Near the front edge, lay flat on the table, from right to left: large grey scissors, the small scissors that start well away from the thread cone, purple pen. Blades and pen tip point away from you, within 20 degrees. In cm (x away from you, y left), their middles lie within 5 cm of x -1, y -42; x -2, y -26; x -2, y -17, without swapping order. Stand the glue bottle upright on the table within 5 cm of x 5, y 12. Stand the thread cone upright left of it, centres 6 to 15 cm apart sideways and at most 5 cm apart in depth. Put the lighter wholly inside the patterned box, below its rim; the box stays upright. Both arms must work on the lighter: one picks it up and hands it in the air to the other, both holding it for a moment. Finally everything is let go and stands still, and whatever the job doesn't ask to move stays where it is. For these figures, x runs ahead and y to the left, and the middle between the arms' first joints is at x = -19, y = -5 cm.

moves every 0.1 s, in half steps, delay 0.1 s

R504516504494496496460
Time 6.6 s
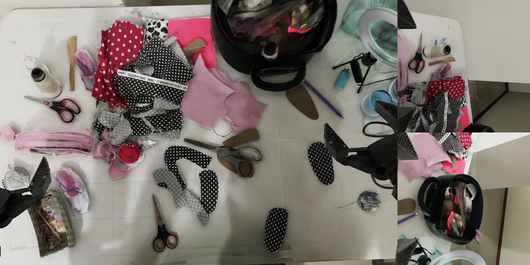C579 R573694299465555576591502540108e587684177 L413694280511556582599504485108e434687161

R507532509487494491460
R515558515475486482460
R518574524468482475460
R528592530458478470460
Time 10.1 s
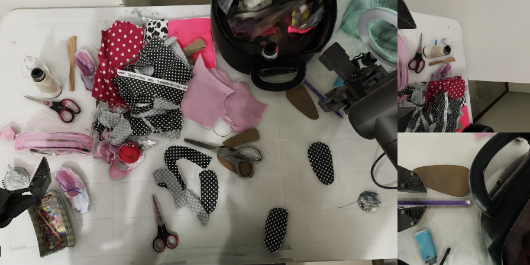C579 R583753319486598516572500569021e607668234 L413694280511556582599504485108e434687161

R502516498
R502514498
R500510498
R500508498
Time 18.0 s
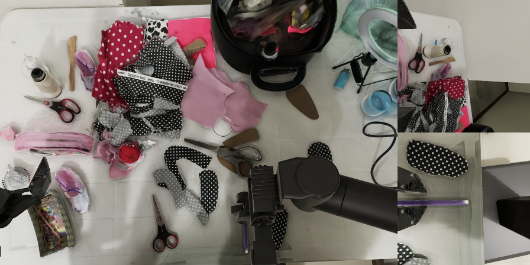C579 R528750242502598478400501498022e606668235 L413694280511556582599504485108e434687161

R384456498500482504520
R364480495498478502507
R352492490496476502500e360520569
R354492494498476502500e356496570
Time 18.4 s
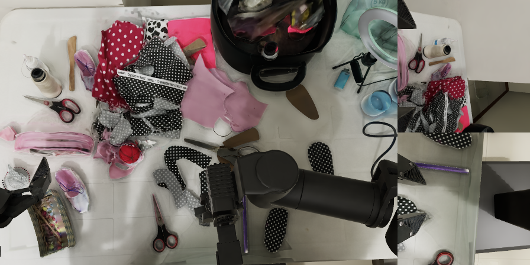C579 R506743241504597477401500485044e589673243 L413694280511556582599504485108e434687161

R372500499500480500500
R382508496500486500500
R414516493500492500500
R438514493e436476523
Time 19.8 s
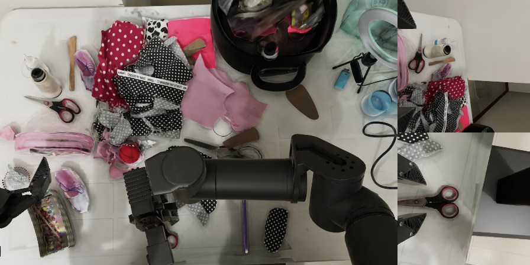C579 R476746240506597477404500473044e557670255 L413694280511556582599504485108e434687161

R502514496e499484516
R506510502
R504510498
R502512496
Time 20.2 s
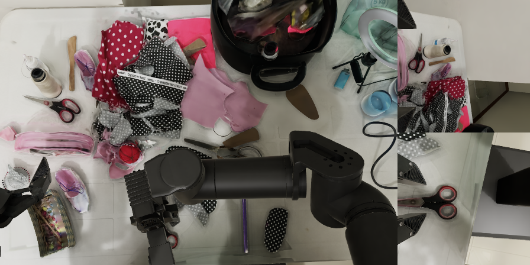C579 R476749239506597477404500473044e556669256 L413694280511556582599504485108e434687161

R504514496
R502514496498498500500
R502514496e496494504
R502512496
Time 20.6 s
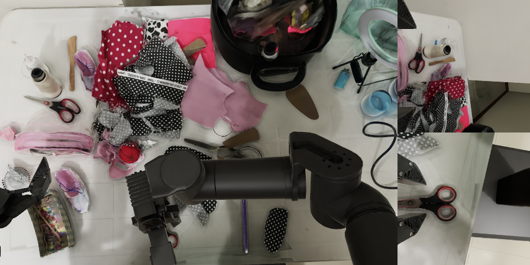C579 R476751238506597476404499472044e556669256 L413694280511556582599504485108e434687161

R502510498
R500512498
R500512498
R502514498
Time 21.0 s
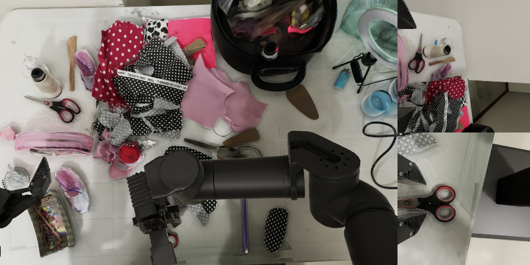C579 R477753238507597476404500472044e556669256 L413694280511556582599504485108e434687161

R500514498
R500510498
R500506498
R500506498
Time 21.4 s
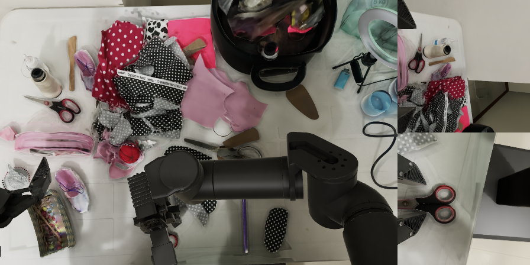C579 R477755238507597476404500472044e555669256 L413694280511556582599504485108e434687161

R500508498
R500506496
R500506498
R500500500
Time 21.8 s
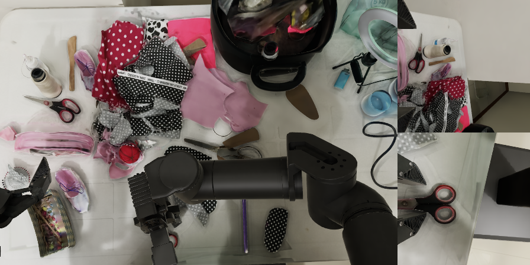C579 R477756238507597476404500472044e555669255 L413694280511556582599504485108e434687161

hold
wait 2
R500494500
R500488500
R498490500500500500460
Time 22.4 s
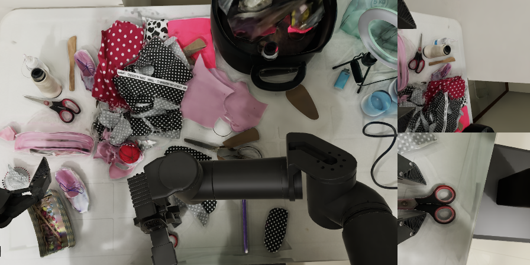C579 R477755238507597476404500472044e555669255 L413694280511556582599504485108e434687161

R498496502500500500460
R500498502500500500464
R500498502500500500470
R500498502500500502470
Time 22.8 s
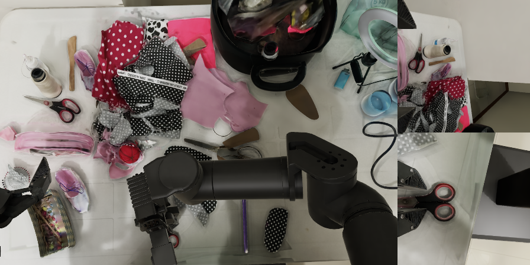C579 R477755237507597476404500472030e555669256 L413694280511556582599504485108e434687161

R500498502500500502470
R498484502
R498470500
R500464480
R505466462
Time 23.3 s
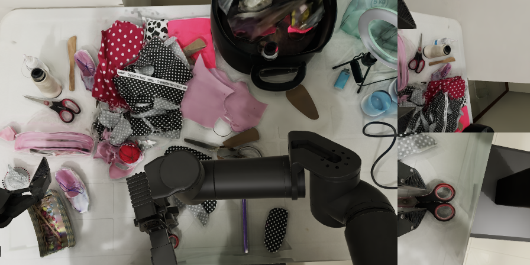C579 R477751237507597476404500472030e556669256 L413694280511556582599504485108e434687161

R503478460
R502492476
R503498486
R503498486e502492506
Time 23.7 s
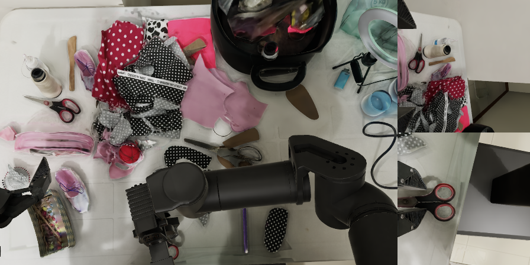C579 R477747231506597476404499472030e558669256 L413694280511556582599504485108e434687161

R503498484e501490508
R505498488
R503500490
R502500496
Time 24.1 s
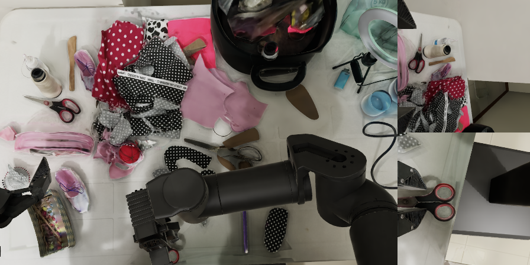C579 R477746229506597476404499472030e559668256 L413694280511556582599504485108e434687161

hold
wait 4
R520500502500502498490
R536498505
R565496513500504500490
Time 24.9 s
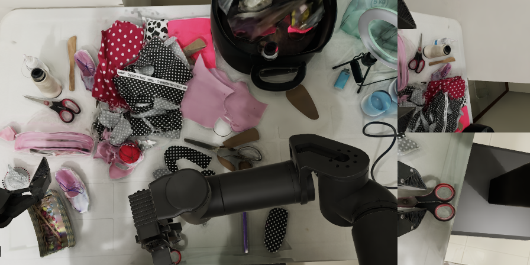C579 R481746229507597476404500473030e564668257 L413694280511556582599504485108e434687161

R583492519500506500490
R608490527502508500490
R620486528502508500490
R630486529500508500490
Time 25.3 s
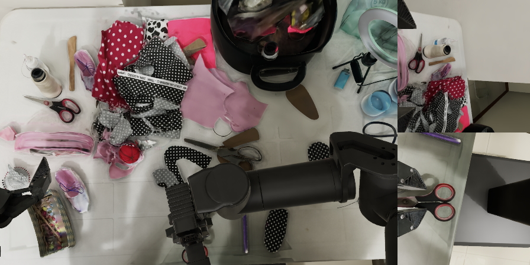C579 R498745232506597476403500476030e579665256 L413694280511556582599504485108e434687161

R628486529502510500490
R630488527502510500490
R630492525502508500490
R632494525502508498490
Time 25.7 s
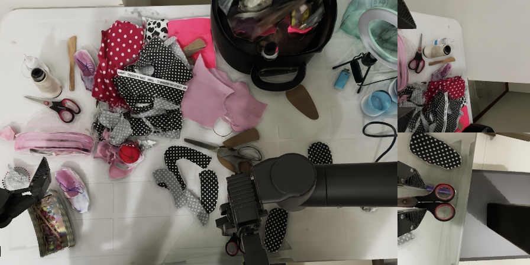C579 R524743237504597476402500482030e604655251 L413694280511556582599504485108e434687161

R633496523500510498490
R633498521500510500490
R633502521502510500490
R600526506502508498490
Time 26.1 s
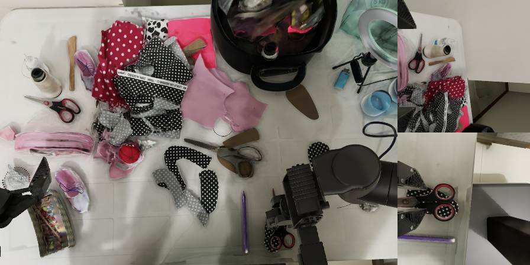C579 R553742240502597475401499488030e622643240 L413694280511556582599504485108e434687161

R567546493
R530550478
R515544483
R501534490
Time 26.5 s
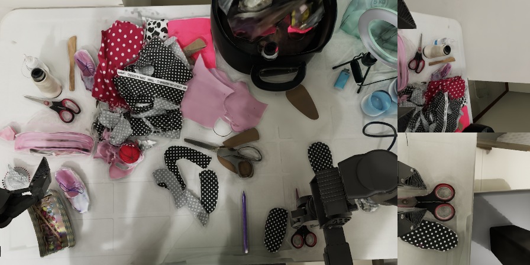C579 R562750239503597476401500490030e626640235 L413694280511556582599504485108e434687161

R500526494e494520496
R498514498500500500514e497516494
R498506498500500500510
R500502502500500500509
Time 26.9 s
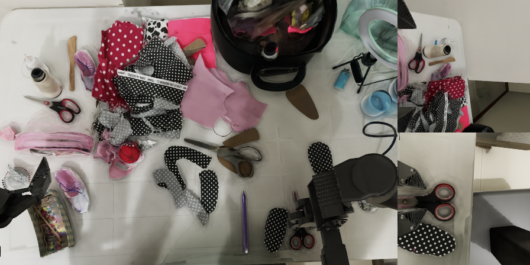C579 R562754238503597476400500490034e625643234 L413694280511556582599504485108e434687161

R500500502
hold
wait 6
R500478500
R498456500
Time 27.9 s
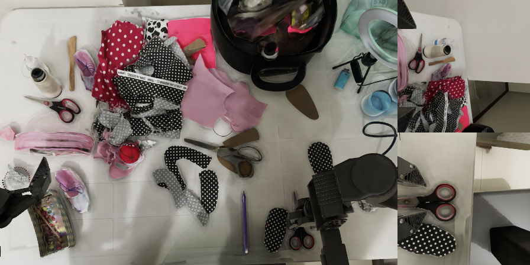C579 R562753238503597475401500490039e626642234 L413694280511556582599504485108e434687161

R486432519502516502508
R471418532500530502508
R460444545500548502507
R450474552500560504500
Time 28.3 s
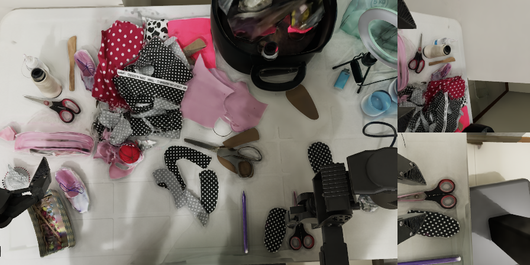C579 R557741241498597474400500506045e628638232 L413694280511556582599504485108e434687161

R452492546500564504500
R452496542498564504500
R453496538498564504500
R453496540498564504500
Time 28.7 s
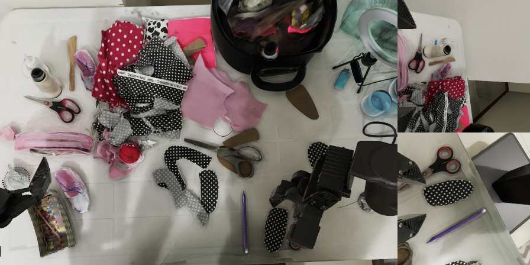C579 R546738252482596478417497555047e628638232 L413694280511556582599504485108e434687161

R451496538498564506500
R453498538498564506500e490532497
R453498536498564504500e484542501
R449498534496564506500
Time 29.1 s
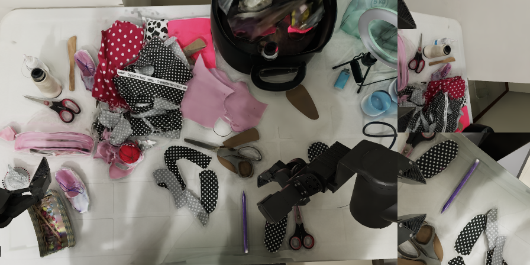C579 R538738260472595487446496584047e626642232 L413694280511556582599504485108e434687161

R447494536496562506500
R448494542498562506500
R444496546500562506500
R444498548498564506500
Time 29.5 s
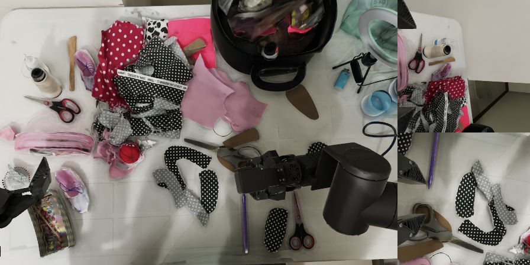C579 R527738270465594501496497600047e617656234 L413694280511556582599504485108e434687161

R443510558496558506500
R446524570498554506500
R465534559498536504500
R479536540496516502500
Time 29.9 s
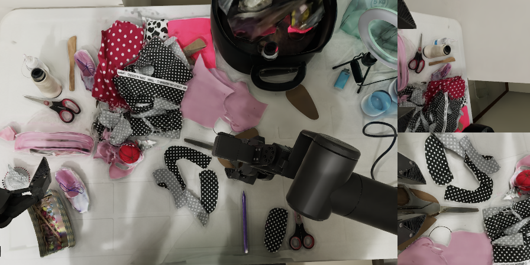C579 R517741281464593512530500595047e604671233 L413694280511556582599504485108e434687161

R498522526
R499506512
hold
hold
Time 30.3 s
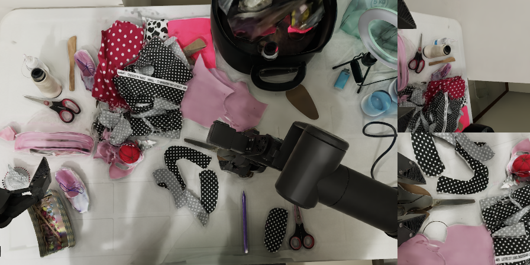C579 R517744284465593512533500594047e600674234 L413694280511556582599504485108e434687161

R498512502
R494524503502498500500
R494534500
R496536498500498498500
R498536496
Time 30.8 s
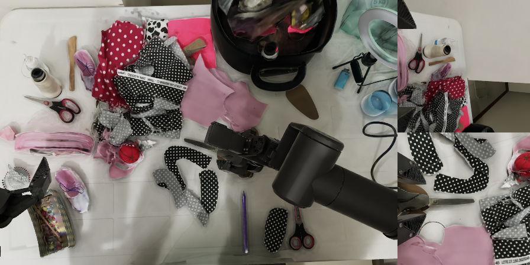C579 R515749285465593512532500595047e600674233 L413694280511556582599504485108e434687161

R500530500
R504524500
R504518498
R502510498500498500460e504494504
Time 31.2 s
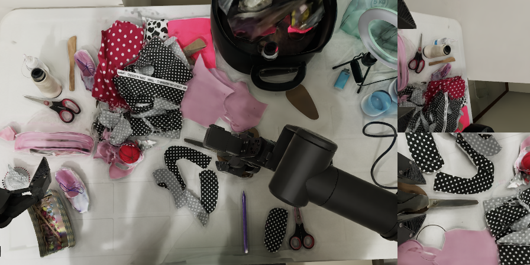C579 R515754285465593512531500595047e599675233 L413694280511556582599504485108e434687161

R502504500500500500460e503494506
R506502502500500498461
R504502502500500498470
R504502502500500500470
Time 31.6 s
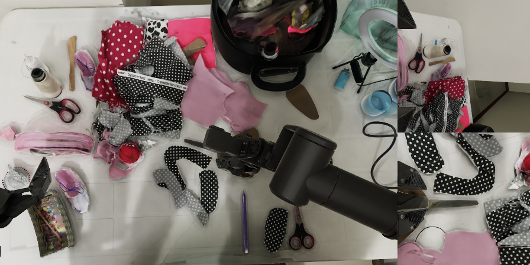C579 R515754284464593512531500595030e600674233 L413694280511556582599504485108e434687161

R504502502500500500470
R504490500
R502478498
R502462498
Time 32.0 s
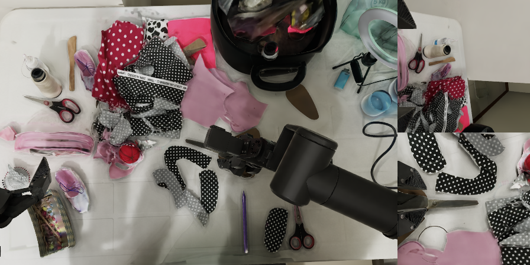C579 R516753284465593511531500595030e600674234 L413694280511556582599504485108e434687161

R502454496
R507460493
R509468487
R507484491
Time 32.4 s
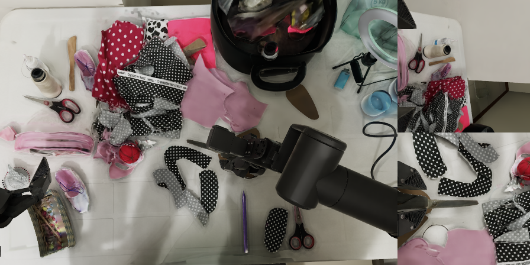C579 R517746283465593511531500595030e602673234 L413694280511556582599504485108e434687161

R500494498
hold
hold
R515494493500508500490
R531492485500516500490
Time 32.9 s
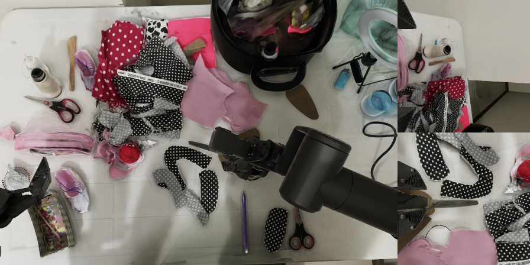C579 R518745282465593512532500595030e603673231 L413694280511556582599504485108e434687161

R559490469500528502490
R578488458500536502490
R603486444498546500490
R613484439498554502490
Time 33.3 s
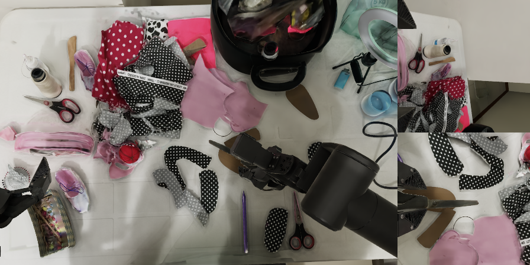C579 R531742277469593520551498586030e607675216 L413694280511556582599504485108e434687161

R622488434498558502490
R628494434498558500490
R630500434498558500490
R628504432498558500490
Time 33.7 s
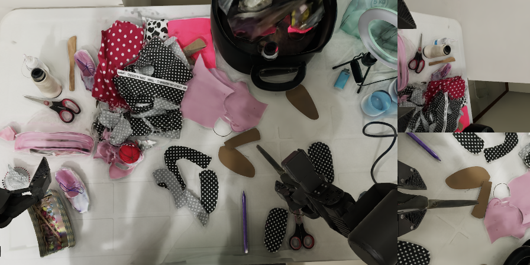C579 R558739264479592532583499556030e607673182 L413694280511556582599504485108e434687161

R630508432498558500490
R626512434498556500490e466442375
R609512443498548500490e472446407
R596512450498540498490
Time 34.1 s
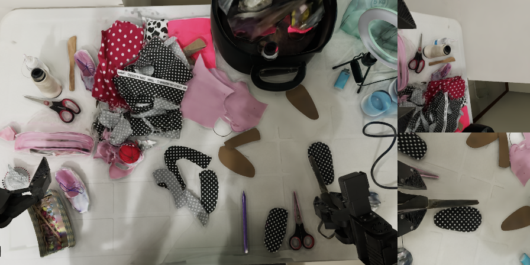C579 R578741254490592537597500526031e601666159 L413694280511556582599504485108e434687161

R567508465498528498490
R544506476498520500490
R519500492500510500490e505484490
R506500497e512484495
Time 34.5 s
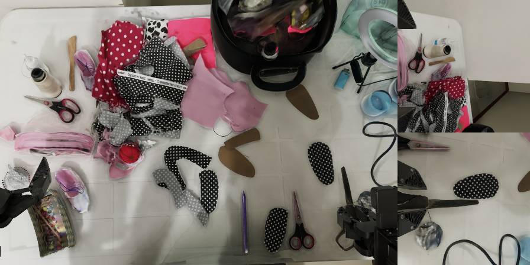C579 R590742248498593537600500507031e597662150 L413694280511556582599504485108e434687161

hold
hold
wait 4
R502518496
R505536492
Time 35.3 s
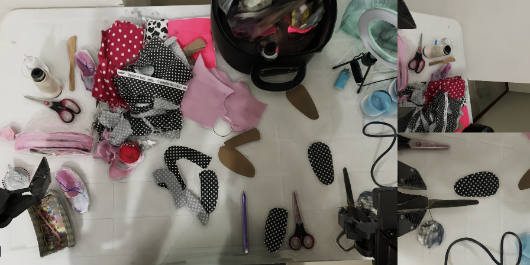C579 R591743248498593538600499507031e598660150 L413694280511556582599504485108e434687161

R497546484
R495544486
R495534490e514490501
R495528494e514492503
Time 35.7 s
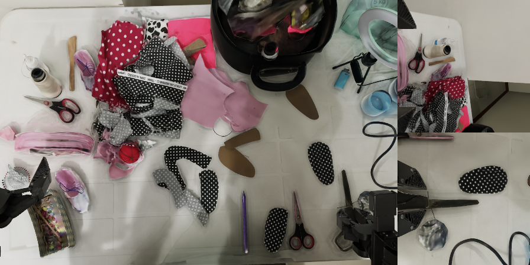C579 R592751246498593538600499507031e600658150 L413694280511556582599504485108e434687161

R496516496500500502514
R494506496500500502514
R496500498500500500512
R496500498500500500506
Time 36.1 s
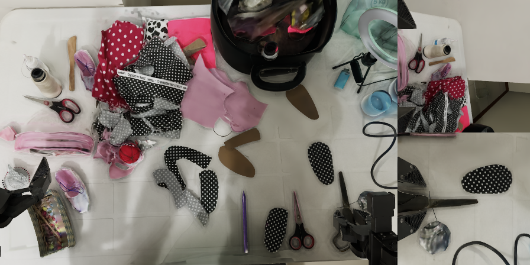C579 R592753246498593538600499507042e601657150 L413694280511556582599504485108e434687161

R496502498
R494502498
R496500498
hold
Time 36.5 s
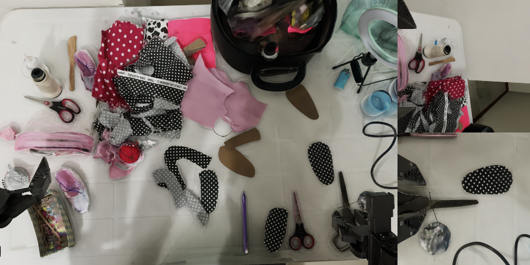C579 R592753246498593538600499507043e601657150 L413694280511556582599504485108e434687161

hold
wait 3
R500484498 L499510512498494500464
R500470496 L498520524496488500464
R504442494 L502538546494478498468
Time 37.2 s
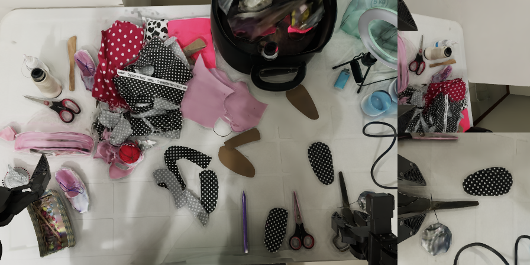C579 R591750245498593538600500507043e600656149 L412696282507557582599504489088e436688165

R505424488 L501550560494472496484
R509418491 L510564579493466493500
R509422491e509468487 L505572591489458493500
R508442495e519468494 L510574599491460493500e557514611
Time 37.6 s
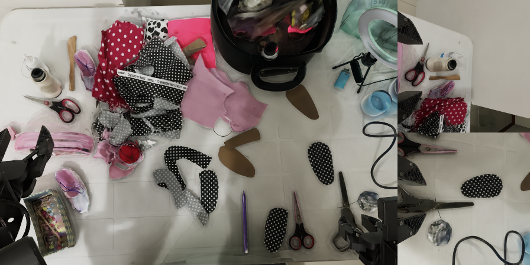C579 R590735243497593538600501507043e600652146 L410709296486563576599502517073e443692179

R512462495 L508574601493464493500e521502592
R508482499 L493572582492472495500
R506494502e524478506 L486568571494480498500
Re530474506 L486550551498490498500
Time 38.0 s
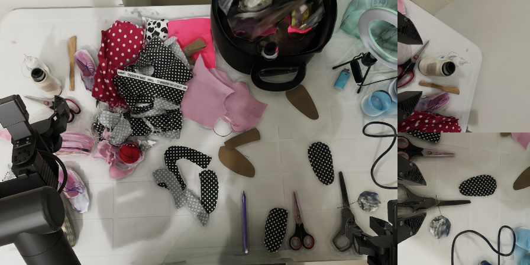C579 R592730242498592538600499507043e601649145 L409722311473566570594501535073e448693193

R502502494 L493538536
R498502496 L497518518e479498506
L498506506e480498500
hold
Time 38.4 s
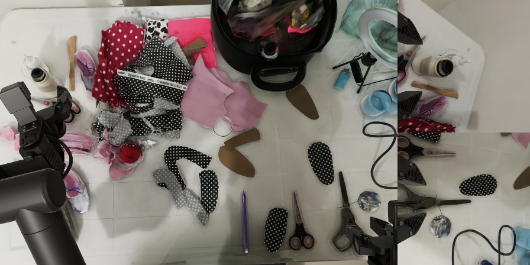C579 R592730242498593538600499507043e604646145 L408728317472567569593500538073e446692198

hold
hold
hold
hold
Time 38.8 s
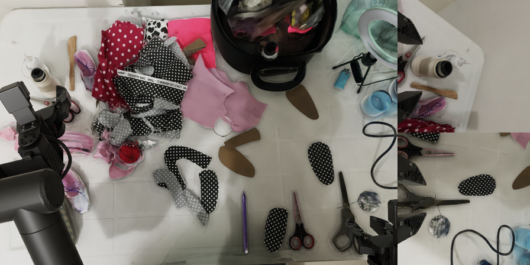C579 R592730242498592538600499507043e604646145 L408728317472567569593500537073e445692198

L497512510
L492522519
L487538531
L483546541e458490523
L485548541e452488524
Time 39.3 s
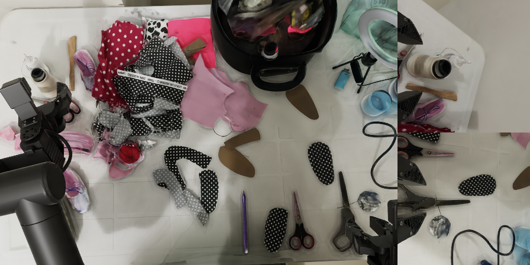C579 R592730242498593538600499507043e604646145 L406734322472567569593500537073e443692200

L479542538
L487532535
L490524529
L492516521e468488517
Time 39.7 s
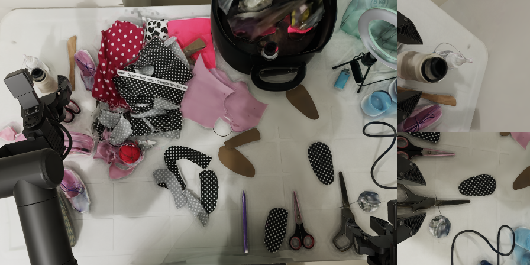C579 R592730242498593538600499507043e604646145 L403742329472567569593500537073e436690205

L493512517e465488511
L491506509498500502461
L500500504500500500461
L502498502500500500469
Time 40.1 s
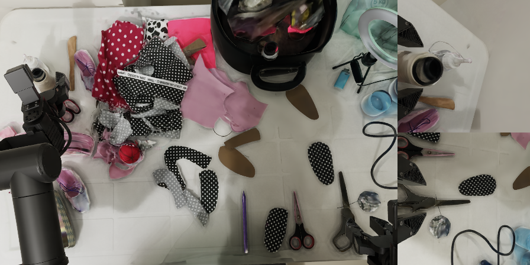C579 R592730242498593538600499507043e604646145 L402744331472567568593500538049e432688207

L502500500500500500485
L502498500500500500485
L502498500500500500485
L504478498
L504458496
L512428481
